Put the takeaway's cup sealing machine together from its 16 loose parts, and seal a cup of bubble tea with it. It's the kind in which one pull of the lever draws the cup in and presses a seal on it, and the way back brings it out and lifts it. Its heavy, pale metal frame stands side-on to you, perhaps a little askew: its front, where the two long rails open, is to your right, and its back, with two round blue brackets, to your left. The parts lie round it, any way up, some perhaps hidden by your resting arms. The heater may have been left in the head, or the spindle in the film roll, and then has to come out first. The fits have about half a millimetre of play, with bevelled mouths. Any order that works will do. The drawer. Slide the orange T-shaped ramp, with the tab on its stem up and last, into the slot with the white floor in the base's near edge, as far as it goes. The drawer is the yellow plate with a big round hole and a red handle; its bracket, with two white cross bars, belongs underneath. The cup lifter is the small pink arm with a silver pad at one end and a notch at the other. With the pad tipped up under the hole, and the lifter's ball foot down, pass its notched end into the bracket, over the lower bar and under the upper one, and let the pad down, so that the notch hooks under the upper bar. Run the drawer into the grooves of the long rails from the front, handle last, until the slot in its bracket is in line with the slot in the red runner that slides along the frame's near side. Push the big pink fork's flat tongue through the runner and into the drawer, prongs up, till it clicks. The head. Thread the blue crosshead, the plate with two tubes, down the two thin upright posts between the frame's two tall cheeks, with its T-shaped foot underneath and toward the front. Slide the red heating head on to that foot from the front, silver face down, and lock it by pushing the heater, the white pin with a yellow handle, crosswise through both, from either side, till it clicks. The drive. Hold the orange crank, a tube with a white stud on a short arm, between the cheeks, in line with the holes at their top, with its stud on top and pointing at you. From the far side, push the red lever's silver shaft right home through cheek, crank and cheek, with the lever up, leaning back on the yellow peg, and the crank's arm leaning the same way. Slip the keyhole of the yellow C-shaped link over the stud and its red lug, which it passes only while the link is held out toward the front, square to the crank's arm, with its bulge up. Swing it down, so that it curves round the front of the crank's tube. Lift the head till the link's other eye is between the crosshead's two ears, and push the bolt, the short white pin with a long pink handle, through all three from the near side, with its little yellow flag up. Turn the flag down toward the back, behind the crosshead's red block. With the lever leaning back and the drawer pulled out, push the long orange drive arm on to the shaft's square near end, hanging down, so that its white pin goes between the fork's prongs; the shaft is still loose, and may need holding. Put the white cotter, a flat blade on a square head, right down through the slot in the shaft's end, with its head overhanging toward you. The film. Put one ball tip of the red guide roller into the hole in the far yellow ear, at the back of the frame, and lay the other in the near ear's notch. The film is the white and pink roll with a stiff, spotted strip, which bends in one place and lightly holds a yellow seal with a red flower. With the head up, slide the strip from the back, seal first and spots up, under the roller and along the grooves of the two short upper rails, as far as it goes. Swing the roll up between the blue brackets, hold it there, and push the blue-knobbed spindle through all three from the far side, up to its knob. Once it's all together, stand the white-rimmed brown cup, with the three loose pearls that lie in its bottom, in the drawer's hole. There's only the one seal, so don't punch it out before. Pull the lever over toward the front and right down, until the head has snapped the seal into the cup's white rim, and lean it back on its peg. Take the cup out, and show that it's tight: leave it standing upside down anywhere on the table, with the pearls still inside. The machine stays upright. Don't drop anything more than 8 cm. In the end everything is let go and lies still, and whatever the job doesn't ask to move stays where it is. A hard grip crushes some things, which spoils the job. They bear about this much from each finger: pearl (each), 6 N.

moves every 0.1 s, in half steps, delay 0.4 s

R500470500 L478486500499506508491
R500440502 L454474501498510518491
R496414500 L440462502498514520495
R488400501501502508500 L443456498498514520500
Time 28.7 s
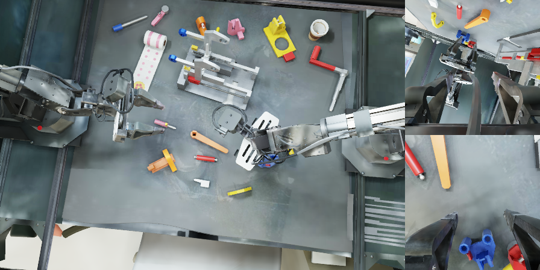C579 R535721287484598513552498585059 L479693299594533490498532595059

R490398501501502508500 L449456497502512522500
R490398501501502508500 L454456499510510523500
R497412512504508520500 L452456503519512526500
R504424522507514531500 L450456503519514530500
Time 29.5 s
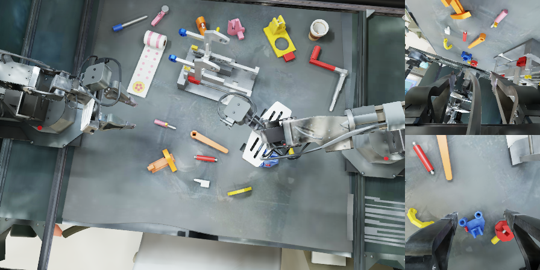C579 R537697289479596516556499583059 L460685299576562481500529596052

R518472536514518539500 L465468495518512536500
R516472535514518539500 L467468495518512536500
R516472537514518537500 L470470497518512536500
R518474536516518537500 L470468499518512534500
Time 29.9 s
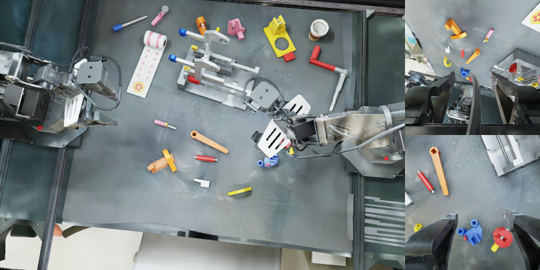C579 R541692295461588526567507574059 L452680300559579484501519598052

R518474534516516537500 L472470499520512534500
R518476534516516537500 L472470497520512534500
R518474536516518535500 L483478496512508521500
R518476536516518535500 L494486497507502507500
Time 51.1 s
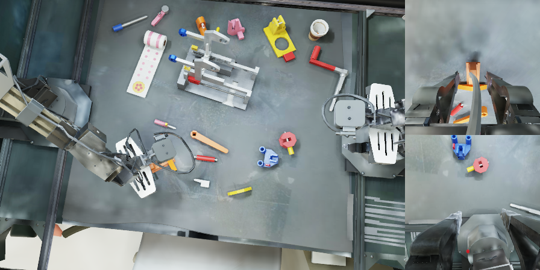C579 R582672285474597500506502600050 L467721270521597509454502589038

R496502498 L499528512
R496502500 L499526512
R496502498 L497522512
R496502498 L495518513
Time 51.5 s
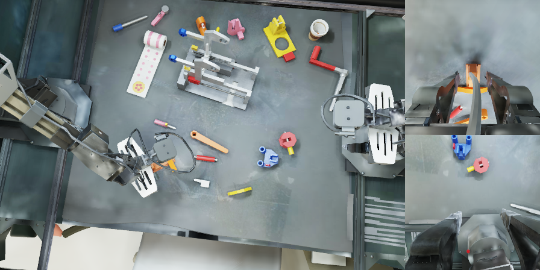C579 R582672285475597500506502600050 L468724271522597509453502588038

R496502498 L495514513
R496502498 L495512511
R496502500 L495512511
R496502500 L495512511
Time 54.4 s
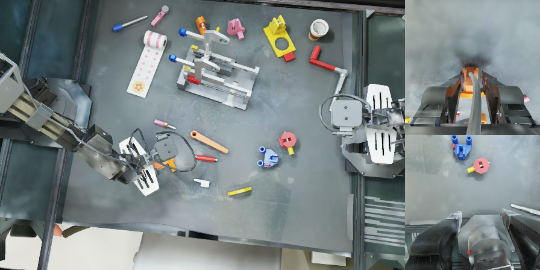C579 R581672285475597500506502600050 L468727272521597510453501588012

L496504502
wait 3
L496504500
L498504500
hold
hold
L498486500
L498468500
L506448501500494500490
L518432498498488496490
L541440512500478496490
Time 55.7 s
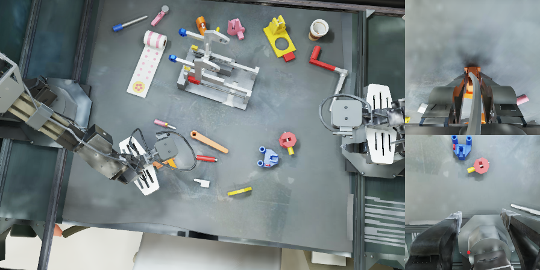C579 R581672285475597500506502600050 L467727272520597511452500588012

L564448522500470496490
L561464522498472496490
L563476526498476496490
L569482527500478498490
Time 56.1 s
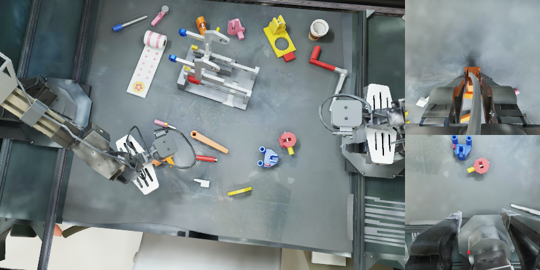C579 R581672285475597500506502600050 L468719274518597513447498585012

L577484530500476498490
L580488534500476498490
L582490532500476496490
L580492532500478496490
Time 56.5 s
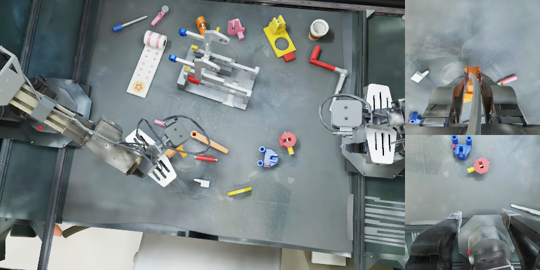C579 R581672285475597500506502600050 L479715278517597516434499575012

L580494534500478498490
L582494536500476496490
L580496536500476496490
L574500537500476496490
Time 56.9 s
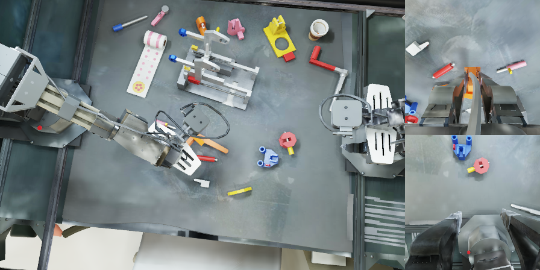C579 R581672285475597500506502600050 L491714285514597519424499565012

L566502534500478496490
L555500529500480496490
L547498523500484496490
L538494516500488496490
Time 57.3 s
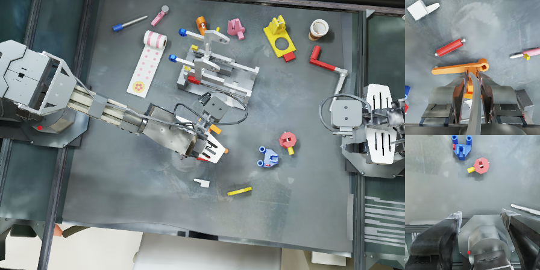C579 R581672285475597500506502600050 L504716291511597521415498553012

L529498513500488496490
L523498510500486496490
L519500510500486496490
L517498512502488496490
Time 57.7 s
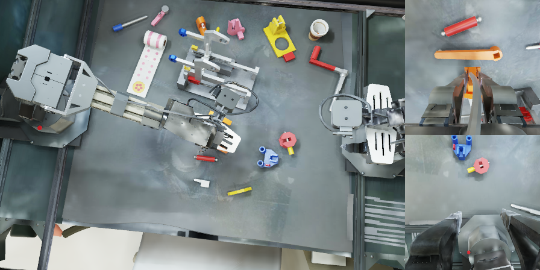C579 R581672285475597500506502600050 L511718295509597522410498545012

L517498512502488496490
L519498510500488496490
L519494510500490496490
L513492509500494496490
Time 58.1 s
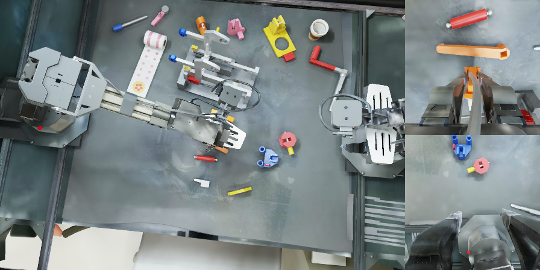C579 R581672285475597500506502600050 L513720297507597523407498537011

L511486505500496496490
L510486503
L510486503
L510486501
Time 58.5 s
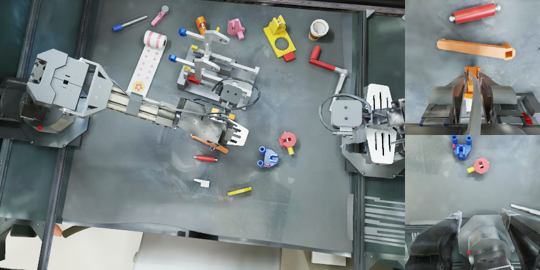C579 R581672285475597500506502600050 L514722298506597524405498532012

L510486501
L510486501
L510486501
L510486503
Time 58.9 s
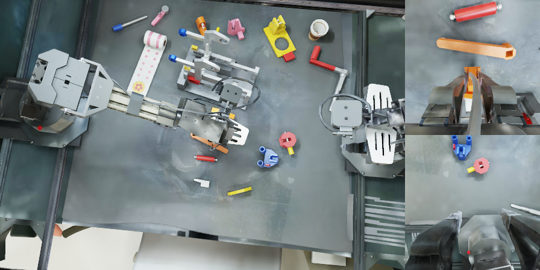C579 R581672285475597500506502600050 L514722298506597524405498531012

L508488503
L506490503
L504490502
L504490500
L504492500
L504492500
L504492500
L504492500
L504494502
L504492500
L504492500
L504492500
L504492500
L504492500
L502494502
L502494502
L504500504500500496490
L502508504
L500508502
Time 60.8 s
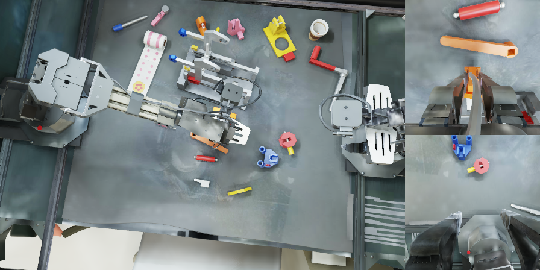C579 R581672285475597500506502600050 L515721298506597524405499531012

L496512504502502498490
L494518505
L494516505
L494516505500502500490
L494522505502502500490
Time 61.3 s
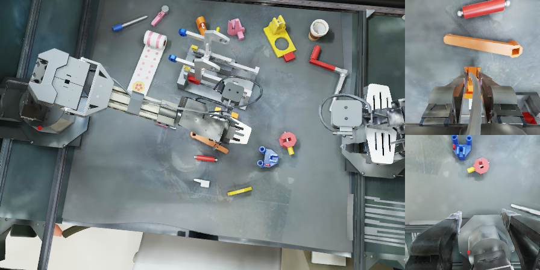C579 R581672285475597500506502600050 L516722299509597524405501531012

L494520505
L492514505
L490514501
L490512503
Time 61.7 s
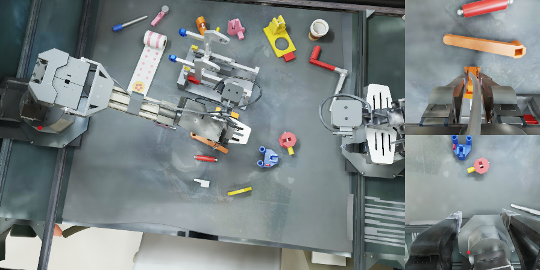C579 R581672285475597500506502600050 L517723299511596524405503532012

L490512503
L490514503
L490512501
L490512501
L492510501
L492510503
L492510501
L494510501
L492510501
L492510501
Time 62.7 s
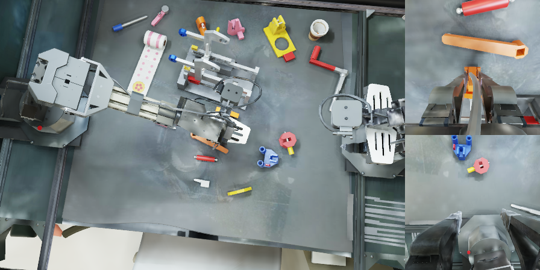C579 R581672285475597500506502600050 L517724299511596525405503532012

L494510501
L494510501
L494510501
L494510501
L494510501
L494510501
L494510501
L494508501
L494506499
L494508501
L496508500
L496508500
L496504500
L496504498
L498504500
L498504498
L500504504
L499506508
L501506510498502500490
L499508512
L501504514
L499506512
L499504506
L498504502
L496504500
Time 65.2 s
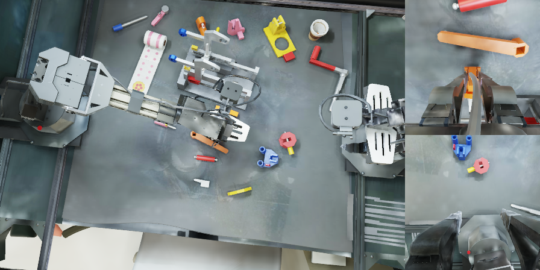C579 R581672285475597500506502600050 L517725301511596524405503532012

L496504498
L498504498
L498504498
L498504500
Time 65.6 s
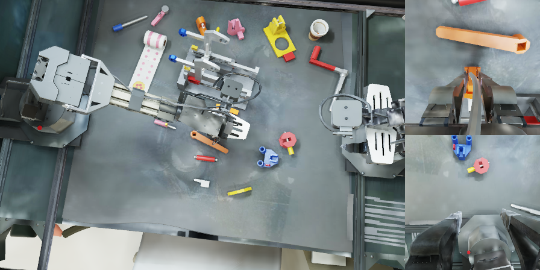C579 R581672285475597500506502600050 L517725302511597524405503532012

L498504498
L498504498
L496504500
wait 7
L502500504
L505500506
L505498510502500502490
L507496511
L511494511
L513494513
L513496511
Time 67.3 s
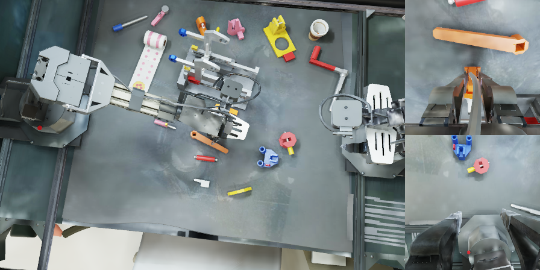C579 R581672285475597500506502600050 L516726303510597524406502533012

L511498509
L509502509
L509504509
L509502507
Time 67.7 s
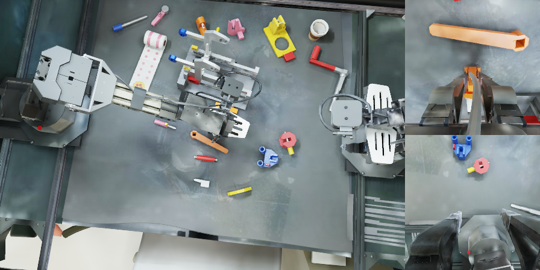C579 R581672285475597500506502600050 L516726304509597524406501534012

L507500505
L500500500
L500500500500500500490
hold
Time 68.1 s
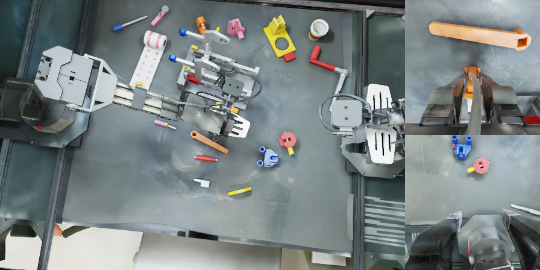C579 R581672285475597500506502600050 L517727304510597524406501534012

hold
L506496503
L509496509500498496490
L511496511
L512496515
L508494519
L508494519
L508494521
L511494525
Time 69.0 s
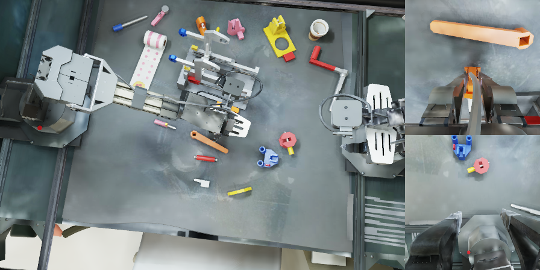C579 R581672285475597500506502600050 L518727305511596524406502534012

L509494527
L509496529
L511496529
L511496529
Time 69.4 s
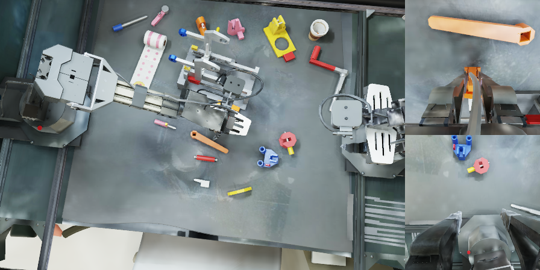C579 R581672285475597500506502600050 L518727306511596524406502535012

L513496531502494498490
L514496539502494498490
L514496541502494498490
L515494545502494498490
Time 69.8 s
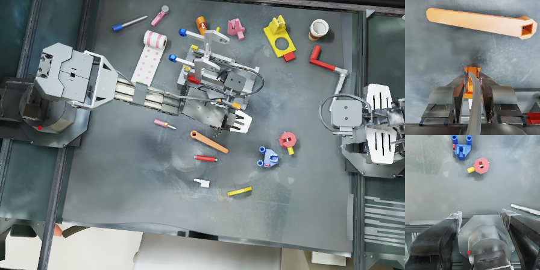C579 R581672285475597500506502600050 L518726307511597523406502535012

L500500500500500500490
L500500500
hold
hold
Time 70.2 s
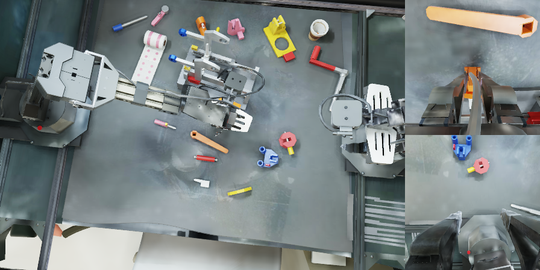C579 R581672285475597500506502600050 L519726308510597523406502535012

L501496508502496500506
L503494514502494498500
L503494514502494498500
L506494519502494498500
L507494525
L509494527
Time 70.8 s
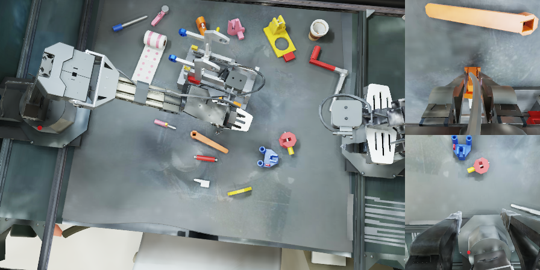C579 R581672285475597500506502600050 L519726308510597523406502535012

L509494533
L512494539502494498500
L514492539502494498500
L512496541502494498500
L512496535
L509496529
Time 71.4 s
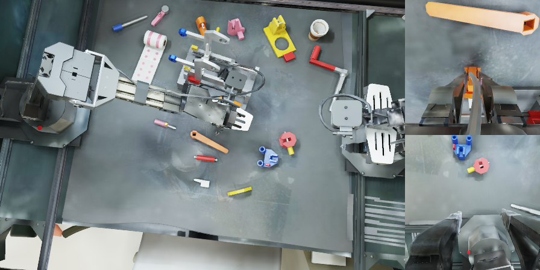C579 R581672285475597500506502600050 L519726309511597523406502534012

L509498531
L509496531
L509496531
L509496529
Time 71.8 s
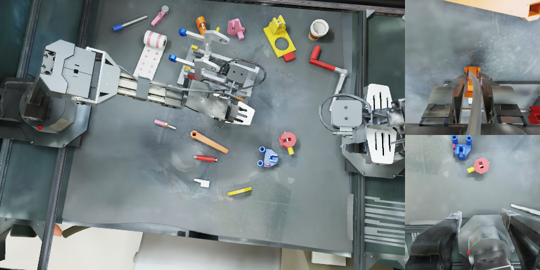C579 R581672285475597500506502600050 L520726313511596524406503533012

L507496531
L509496533
L509496533
L510496539
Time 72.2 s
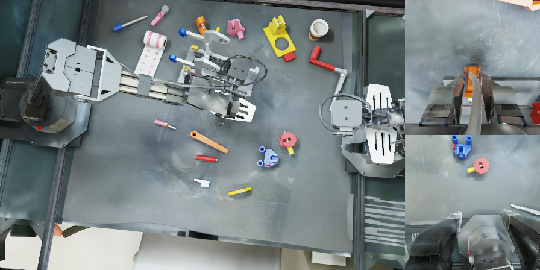C579 R581672285475597500506502600050 L521726315511596524406503533012

L509496533
L507498533
L507498533
L507498533
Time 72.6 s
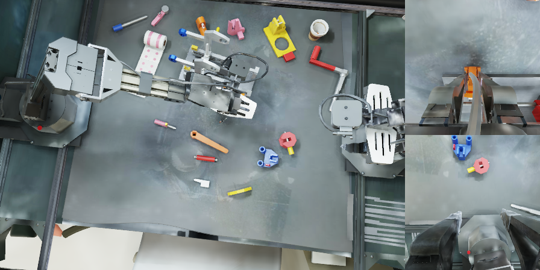C579 R581672285475597500506502600050 L522726317511597524406503533012

L507496531
L505496528
L504496522
L502498522
